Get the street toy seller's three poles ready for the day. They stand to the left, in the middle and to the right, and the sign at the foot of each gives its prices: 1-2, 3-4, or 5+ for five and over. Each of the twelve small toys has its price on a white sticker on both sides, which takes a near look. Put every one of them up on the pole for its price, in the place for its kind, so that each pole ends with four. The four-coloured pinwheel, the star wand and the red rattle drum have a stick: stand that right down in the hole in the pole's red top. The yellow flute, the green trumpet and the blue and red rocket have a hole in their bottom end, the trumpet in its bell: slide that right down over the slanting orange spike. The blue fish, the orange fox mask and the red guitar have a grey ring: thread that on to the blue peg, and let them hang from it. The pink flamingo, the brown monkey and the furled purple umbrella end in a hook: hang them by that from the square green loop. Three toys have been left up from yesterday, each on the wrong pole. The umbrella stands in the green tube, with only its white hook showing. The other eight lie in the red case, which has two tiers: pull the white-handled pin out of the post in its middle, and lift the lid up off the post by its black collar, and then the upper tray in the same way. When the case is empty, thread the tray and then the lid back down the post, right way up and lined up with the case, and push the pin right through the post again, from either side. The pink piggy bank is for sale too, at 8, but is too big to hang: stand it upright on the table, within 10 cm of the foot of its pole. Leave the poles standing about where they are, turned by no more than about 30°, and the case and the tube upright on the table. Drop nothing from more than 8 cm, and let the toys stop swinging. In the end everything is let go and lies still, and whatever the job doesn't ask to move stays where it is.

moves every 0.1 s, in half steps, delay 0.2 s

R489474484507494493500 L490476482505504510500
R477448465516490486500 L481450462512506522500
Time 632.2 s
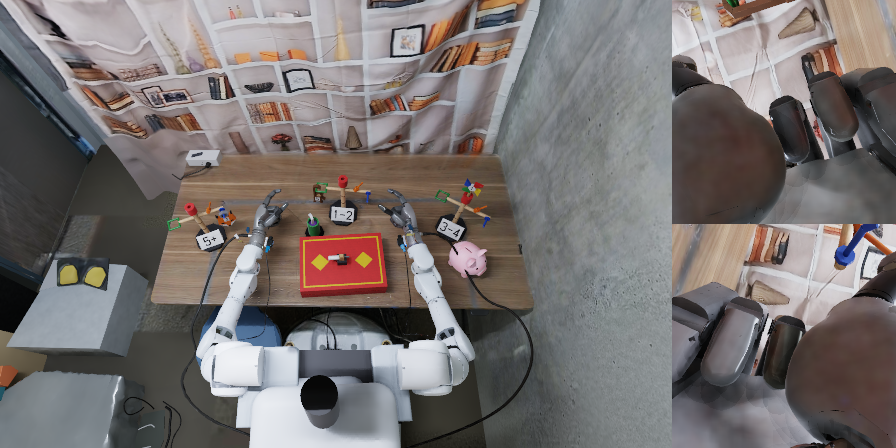C561 R538810444411490545461463416096e582792301 L445810446587481545466543584094e404791304

R451418442527484472495 L462418436522510537493
R430406426534478460495 L455400416527514547493
R413420423535478451484 L448398405530516554476
R404446427530480448487 L450402401532518555479
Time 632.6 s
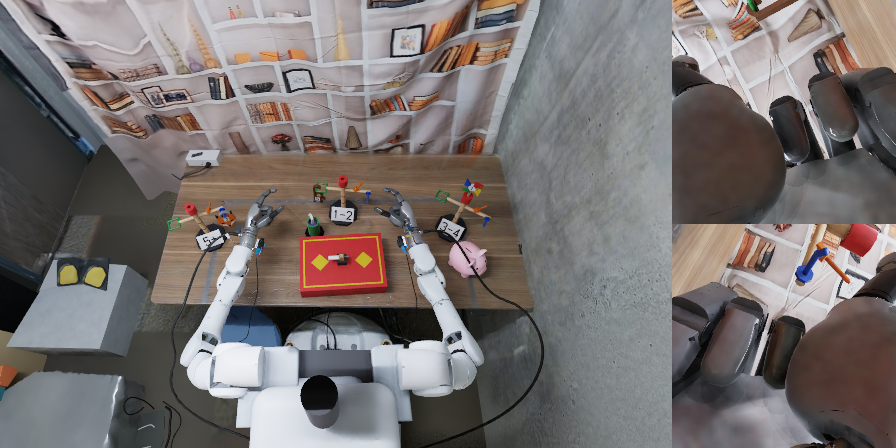C561 R532800436407499537464480409093e587789298 L440799437592494538465527589089e393785297

R397486432520484442480 L450420399529518556474
R396506436514488438486 L450430399529518556484
R402526437506488438480 L449446400529518556482
R406538435498490438487 L448456402531516557490
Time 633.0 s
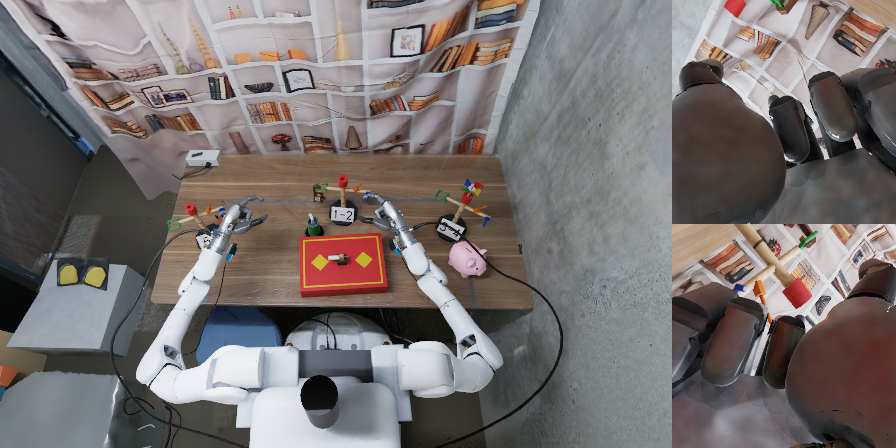C561 R515793423410532529473511404065e597782295 L430781417593523528472494596051e375768284

R422544433491490438484 L449472415526514549500e488462439
R427544427487488441490 L452480428523510540500e501492444
R445544426483488440500 L461484453516506527500
R452544418477488441500 L474488470512504519500
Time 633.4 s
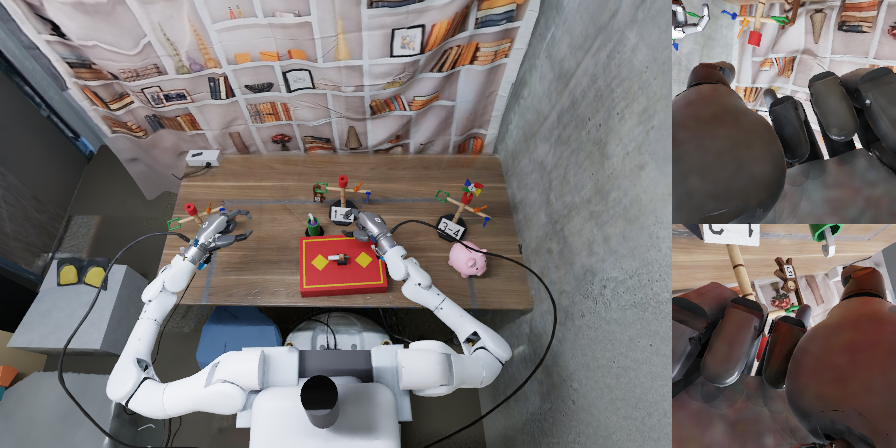C561 R500803411432570523486518403038e601777299 L421774398583551525492468594036e368754274

R467534423477488450500 L485496486506500509500
R473526429477488460500 L493500496
R485518451485492472500
R487512464490492482500
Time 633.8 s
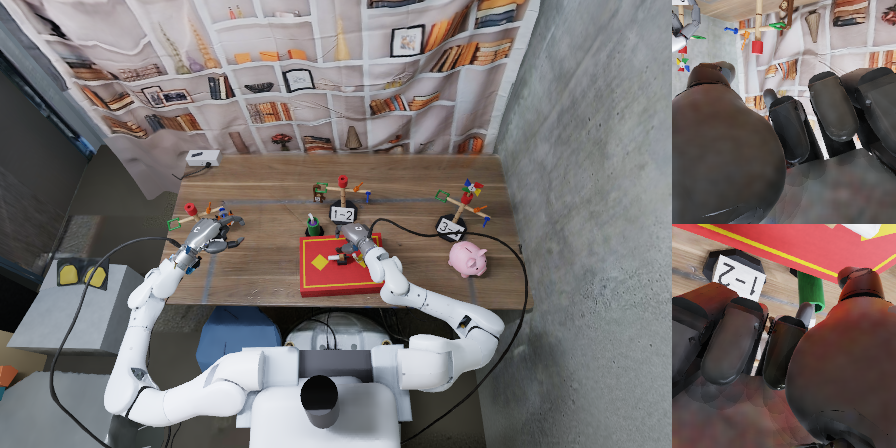C561 R494811398464593507497506400036e598773314 L417772393577558527498460592036e369754269

R494508480495496492500
R497502493
hold
hold
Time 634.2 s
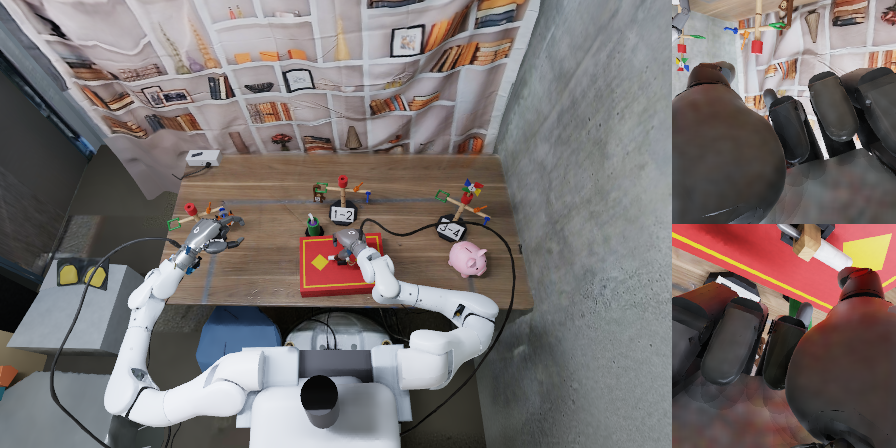C561 R493813392474597500501500400036e596770322 L417772393577558527497460592036e369754269

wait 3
R493522496499500497500
R490540494
R491540492
R496534495
R494528499
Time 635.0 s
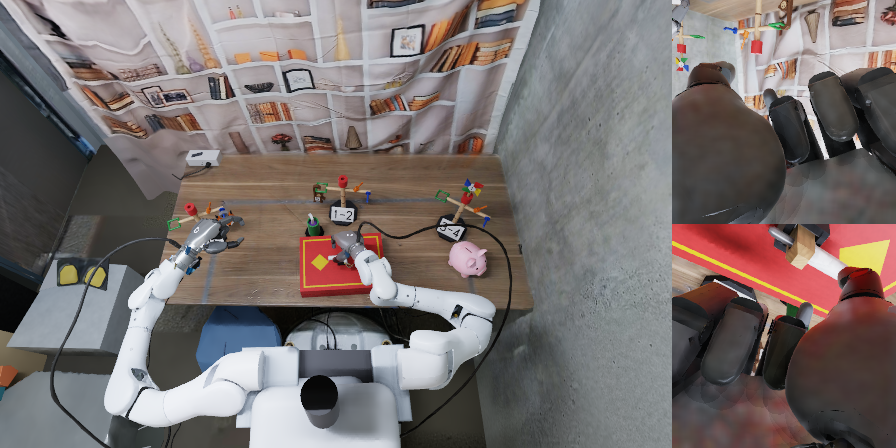C561 R492817391475597500501500400036e594772322 L417772393577558527497460592036e369754269

R494528499
R496522500
R497512501e494516487
R497512501e494516487
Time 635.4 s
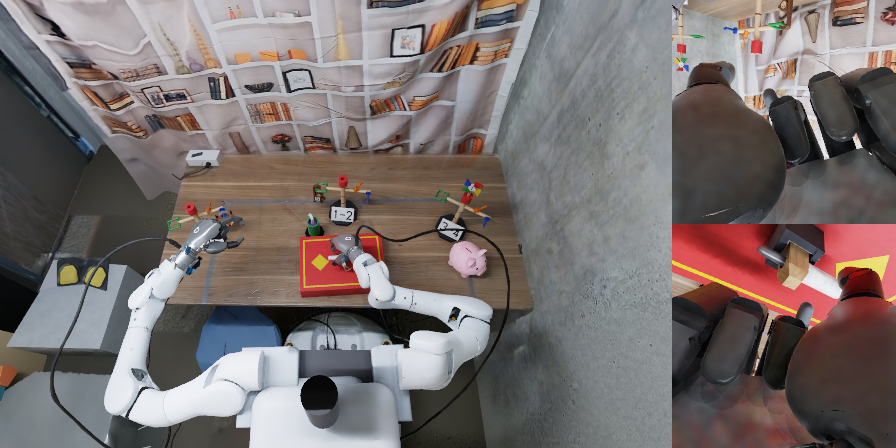C561 R490822391475597500501500400036e593774320 L417772393577558527497460592036e369754269

R497514501
R501516503
R499508502
R496504502500500500484
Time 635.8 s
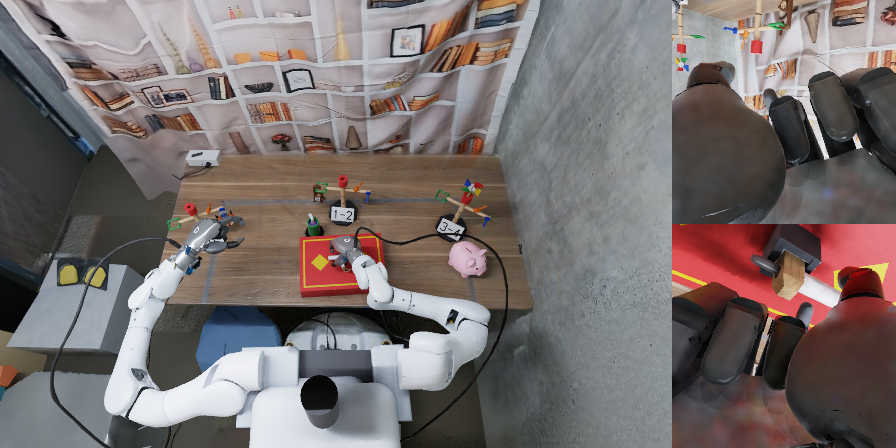C561 R490825391475597500501500400036e592776319 L417772393577558527497460592036e369754269

R495500504500500500484
R498500503500500500476
R499498502500500500483
R501500503500500500490
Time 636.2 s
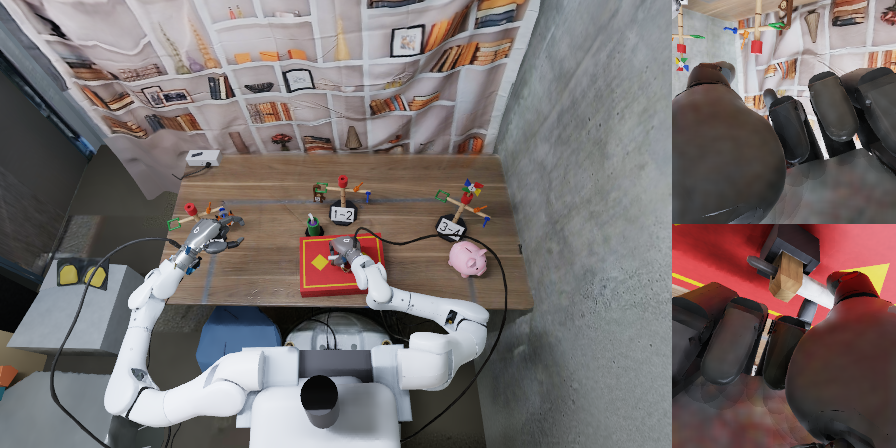C561 R489826391475597500501500400016e591777319 L417772393577558527497460592036e369754269

R501500503500500500490
R501500503501500498490
hold
hold
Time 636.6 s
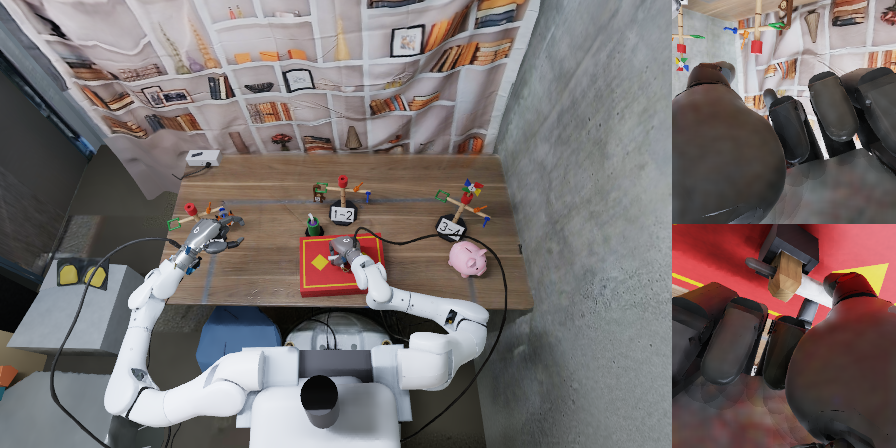C561 R489826391475597499502500400014e591777319 L417772393577558527497460592036e369754269

hold
hold
R492498502
R485498502
R471498498
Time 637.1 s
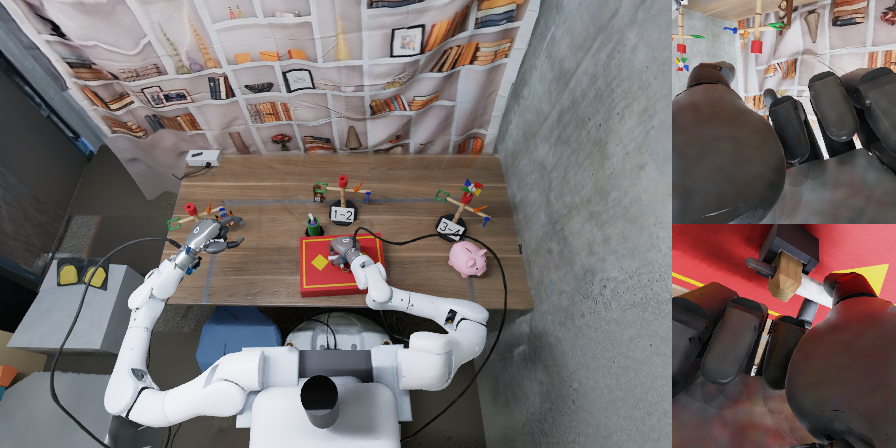C561 R489826391475597499501500400014e590777319 L417772393577558527497460592036e369754269

R463500499
R457500497
R460500496
R460496496e463520507
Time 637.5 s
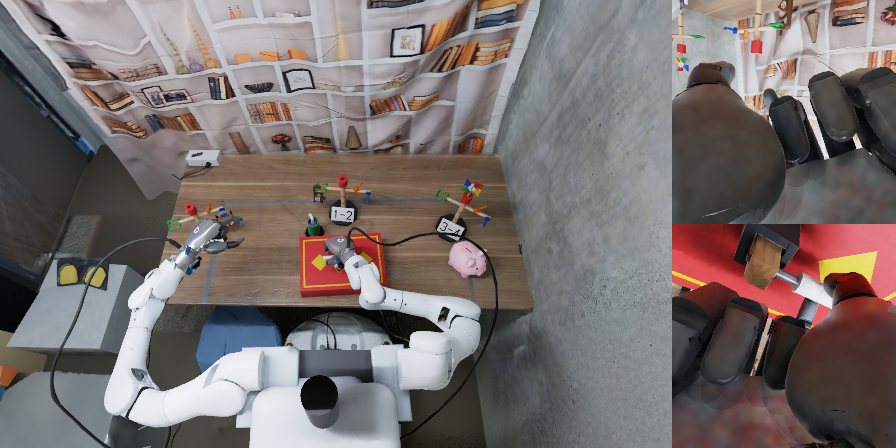C561 R483826391475597500501500400014e586779322 L417772393577558527497460592036e369754269

R461494495e460522504
R472486492
R484472495
R489472498
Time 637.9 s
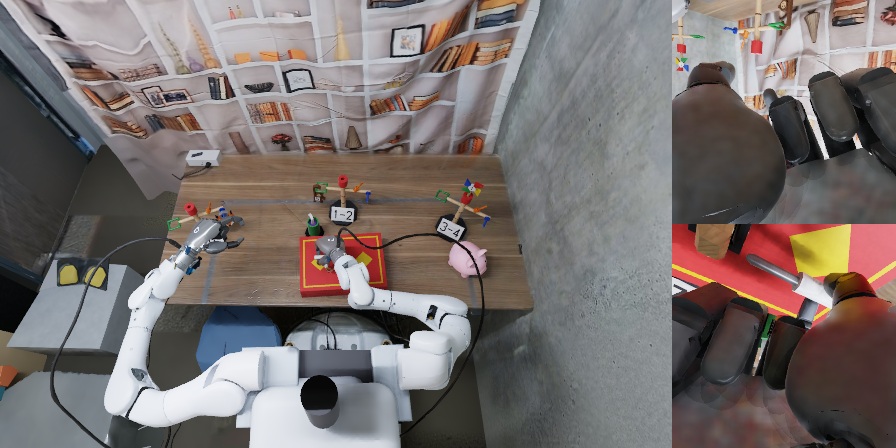C561 R476824391475597500501501400014e578782325 L417772393577558527497460592036e369754269

R489478495e489508498
R494494494e493512489
R497500493
hold
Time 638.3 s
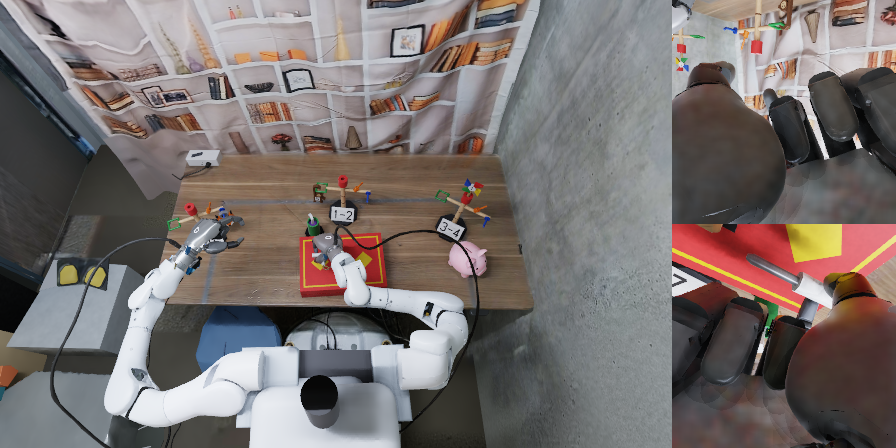C561 R474819391476597501501501400014e576781327 L417772393577558527497460592036e369754269

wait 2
R523486509499498494490
R546470521500496488490
R579450547502492482490
R597442555499490478490
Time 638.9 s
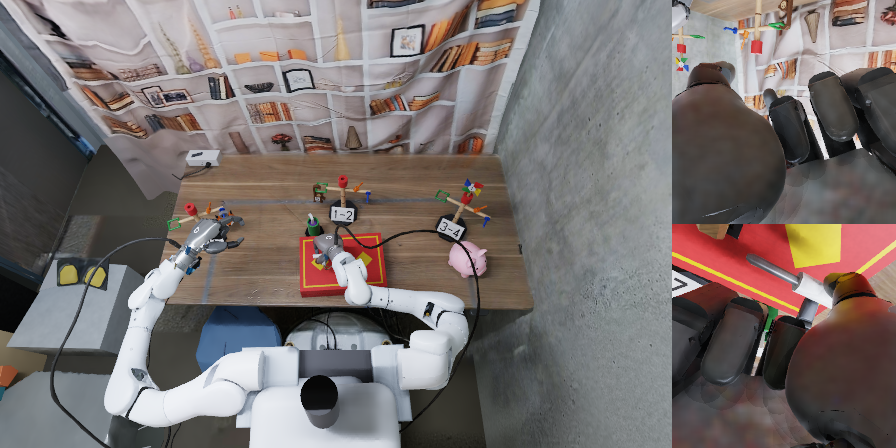C561 R477819391478598499502499400014e578780327 L417772393577558527497460592036e369754269

R615448569501492479490e571434504
R614458570499492486490
R621488567496496491490
R623502571498498496490
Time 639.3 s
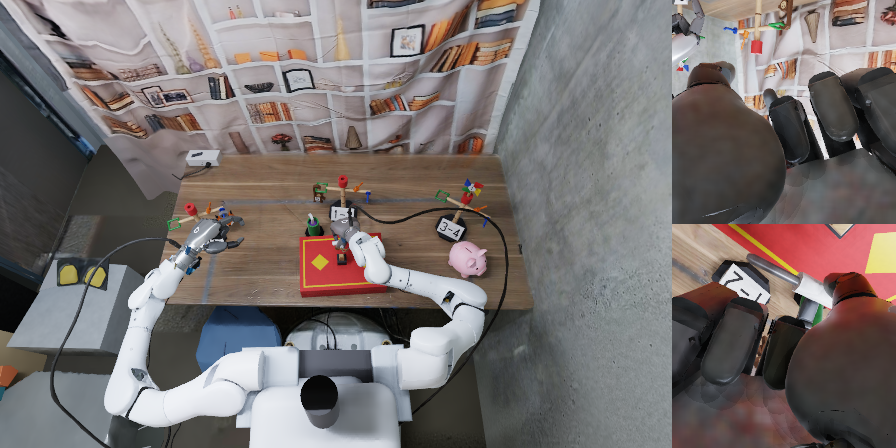C561 R496811401492600496509496401014e590768330 L417772393577558527497460592036e369754269

R621524567496502502490
R620540565497504505490
R616558560499506509490
R612570555500508512490
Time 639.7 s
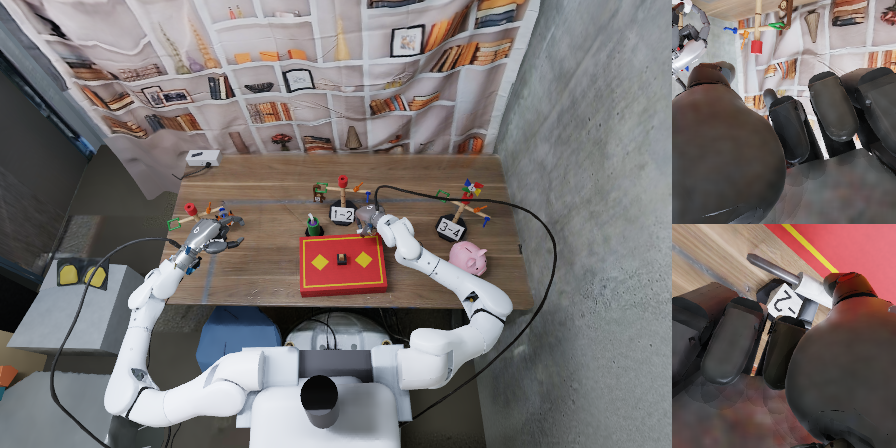C561 R519813413493600493511493401014e602760323 L417772393577558527497460592036e369754269

R606586549502510515490
R603592547504512517490
R596602538504512517490
R587602535505512515490
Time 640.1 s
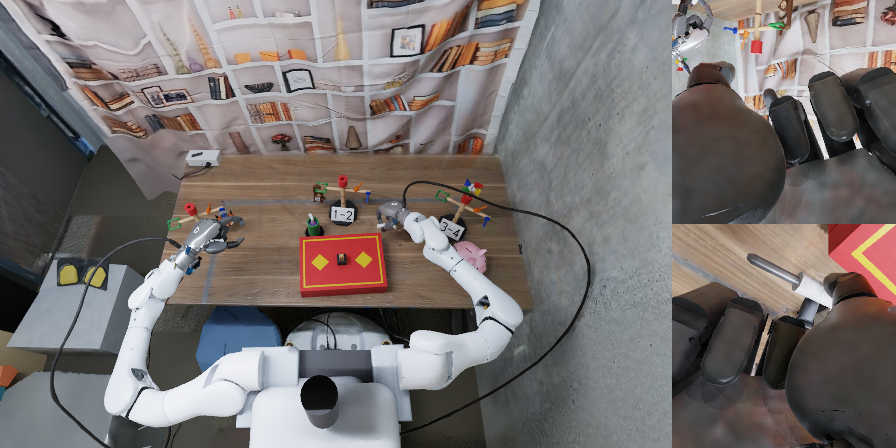C561 R539827425483598496508497400014e606760317 L417772393577558527497460592036e369754269

R553590516502508508490
R525578501
R502550497
R500530496
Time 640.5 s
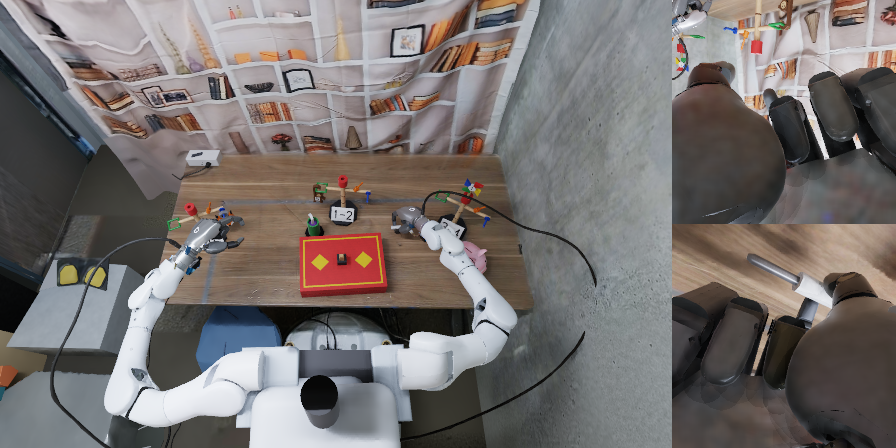C561 R552844431475597500502501400014e604764316 L417772393577558527497460592036e369754269

R501516498
R498510499
R497506498
hold
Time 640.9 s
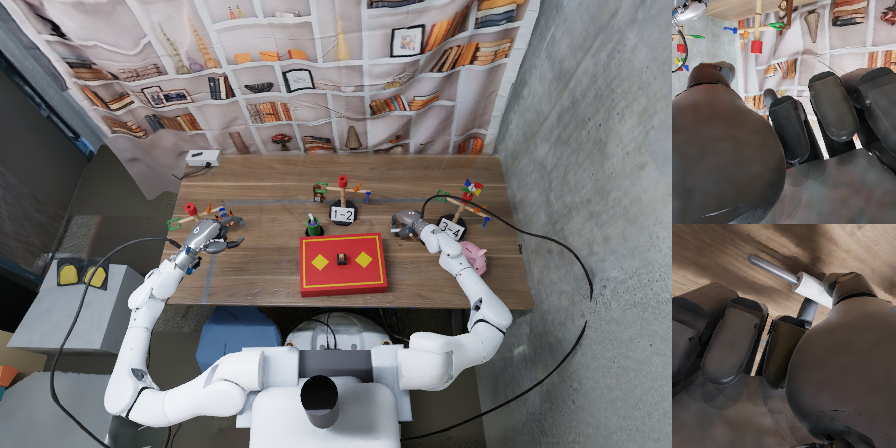C561 R553849431475597500501500400014e602767317 L417772393577558527497460592036e369754269

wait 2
R501502498500500500518
R504502498500500500518
R504502498500500500513
R504502498
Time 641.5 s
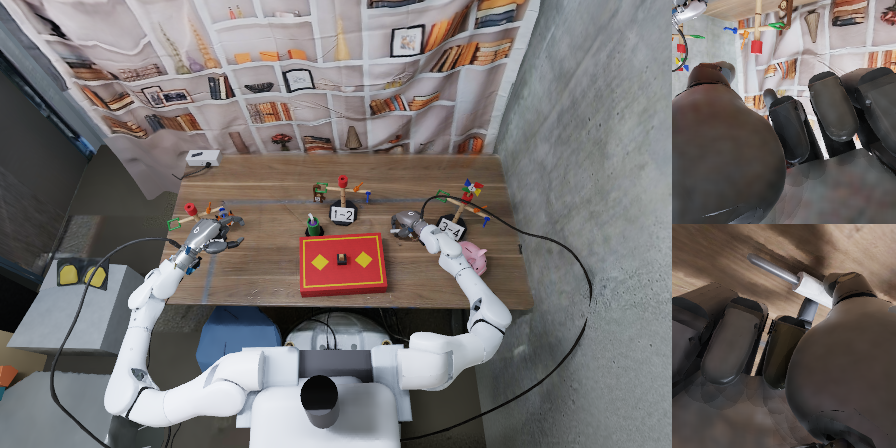C561 R552850431475597500502500400019e601767317 L417772393577558527497460592036e369754269

R502502497
hold
hold
hold
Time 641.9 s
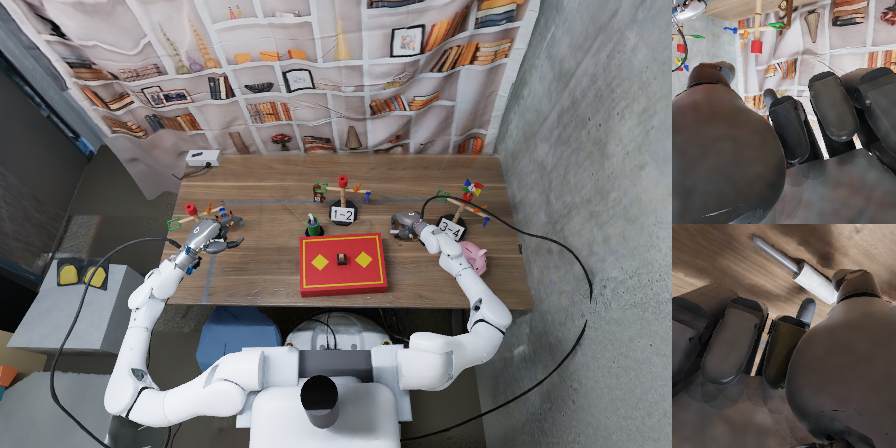C561 R552850430475597500502500400026e602767317 L417772393577558527497460592036e369754269

hold
R504484500
R509466501
R509432501502496501500
R504406498503492499500
R467404477511470493500
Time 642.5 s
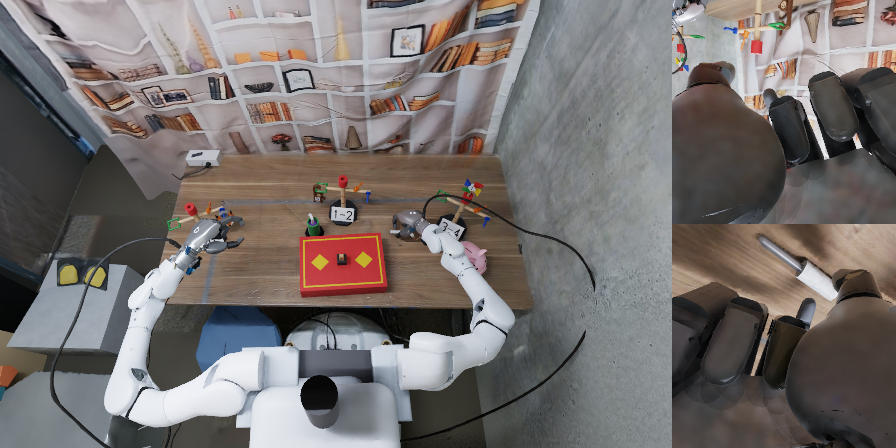C561 R554846429475597499502500400026e604764316 L417772393577558527497460592036e369754269

R430412457517448487500
R409436442516436486511
R414446442516438486511
R418456442517438484512
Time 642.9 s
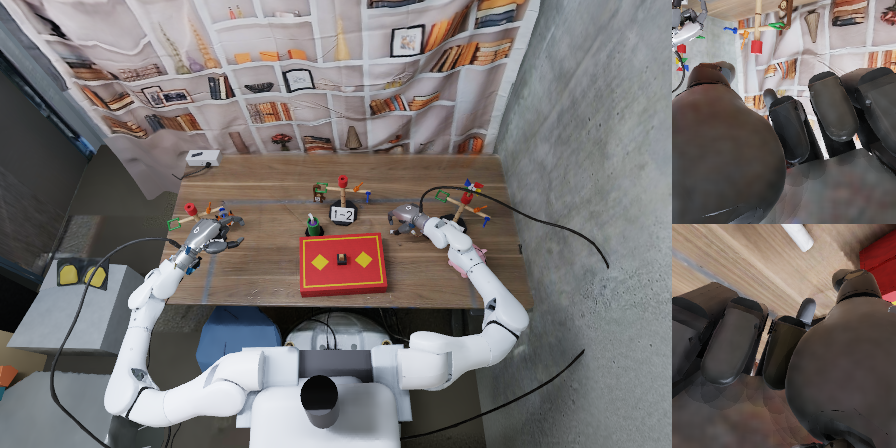C561 R547829423481598501527506404029e608757314 L417772393577558527497460592036e369754269

R418460442517438484507
R417464444516438486508
R417466444517438487506
R419468445518438485510
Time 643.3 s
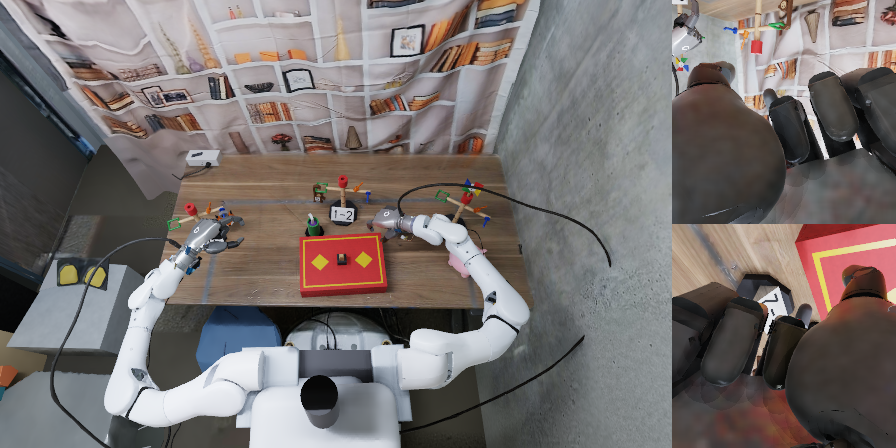C561 R531821411491599506566511425043e608754319 L417772393577558527497460592036e369754269

R417470444517438484507
R415476443517438484509
R417482444517440484507
R430492450515446488500
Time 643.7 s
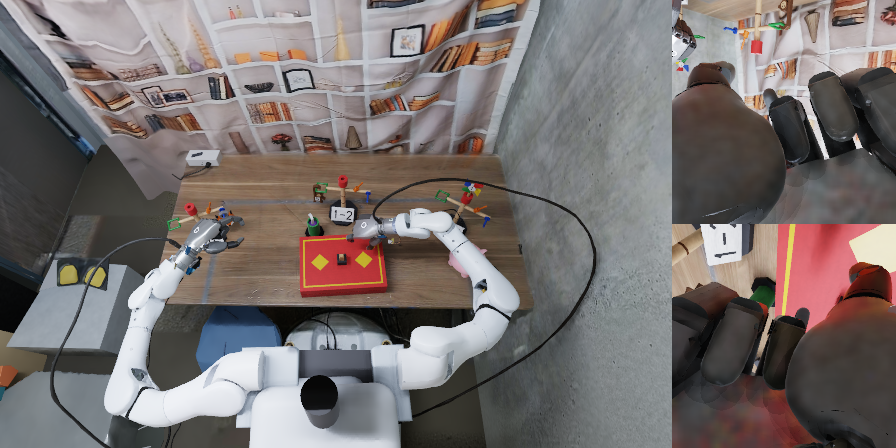C561 R515816400497599516592509462054e602753328 L417772393577558527497460592036e369754269

R439500458514452490500
R463514472508470491500
R476520483503482495500
R493516493502494497500
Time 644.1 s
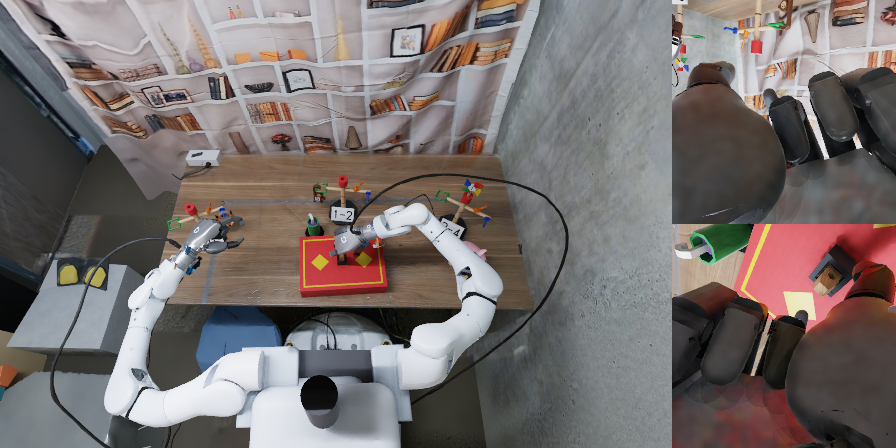C561 R502815391498597525600503497058e594754337 L417772393577558527497460592036e369754269

R497506498
hold
hold
hold
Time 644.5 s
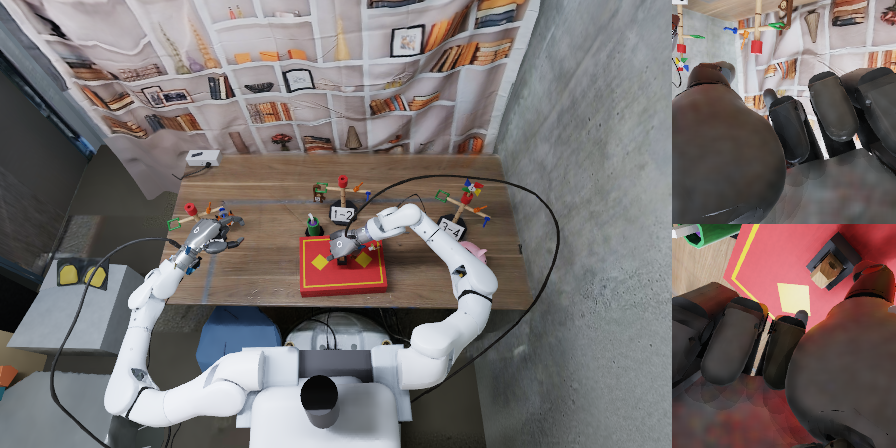C561 R500817390498597526600501502058e592755339 L417772393577558527497460592036e369754269

R501522506
R501538510500498500500
R500536507
R499528506
R499526506e500494504
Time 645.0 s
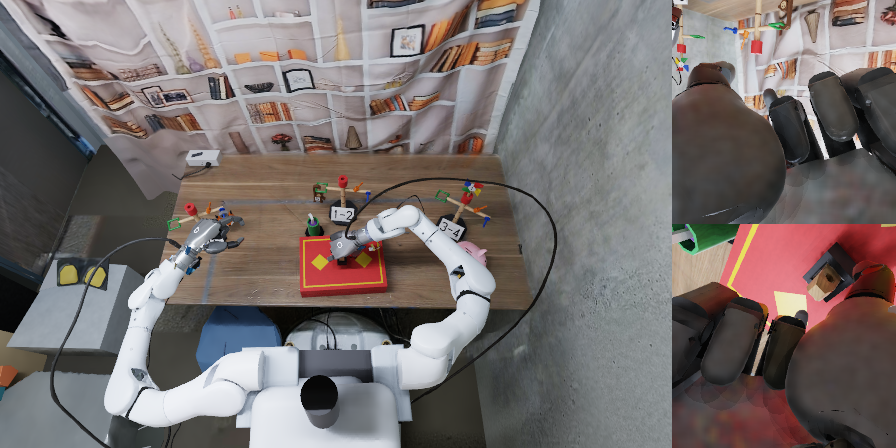C561 R500822391498596526600501502058e591756339 L417772393577558527497460592036e369754269

R498526503e501490506
R502522504
R503514502
R501510503
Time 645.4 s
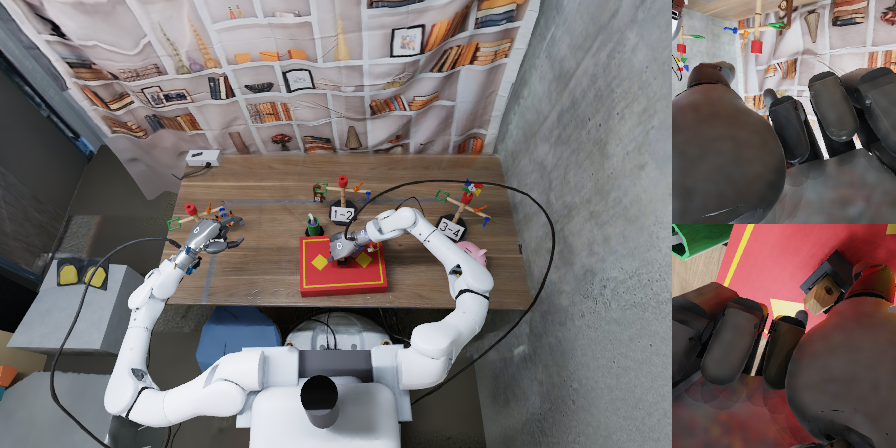C561 R499827392498597526600502503058e590756340 L417772393577558527497460592036e369754269

R498512503
R500516504
R499512502e502490504
R498506499499500502491e505488503
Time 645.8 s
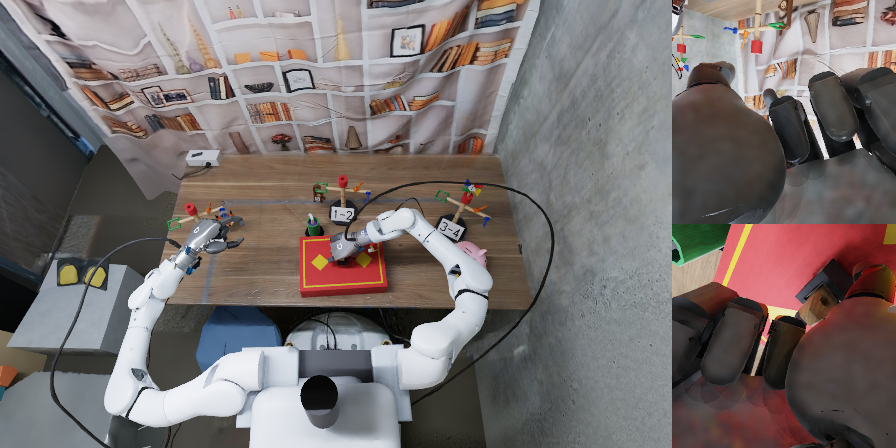C561 R500829393498597526600501503058e589756340 L417772393577558527497460592036e369754269

R499502497500500500491
R499502494500500500486
R496500495500500500491
R499500497500500500460
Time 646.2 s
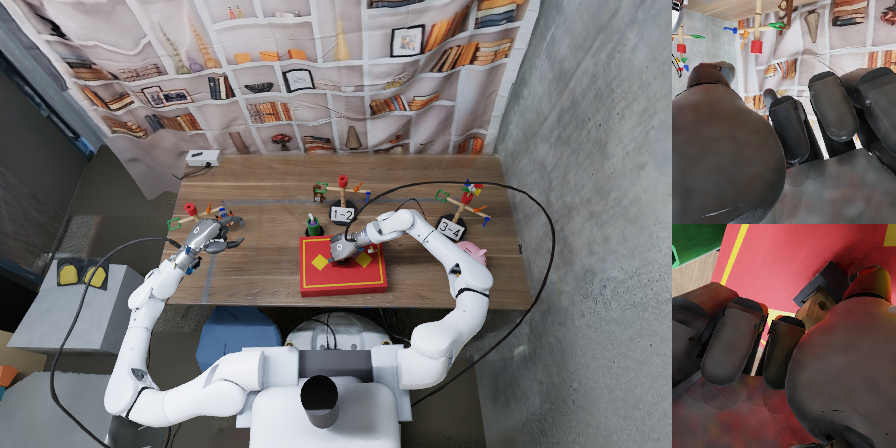C561 R499830393498597526600502502048e590755340 L417772393577558527497460592036e369754269

R498500499500500500461
R501500498500500500468
R501500498500500500468
R500500500500500500468
